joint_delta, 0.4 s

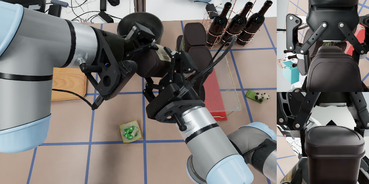R joints 114 -92 135 -217 -92 -47, 458 -33 409, 91 39 -12, 35 -61 71, 88. L joints -104 -78 -106 -50 59 126, 448 -9 436, 36 -62 -70, -35 60 -72, 71. Camera 183 1 804, 42 3 -91, -1 -100 -4

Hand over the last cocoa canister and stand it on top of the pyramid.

R500500500500500500459 L499500499501501499460
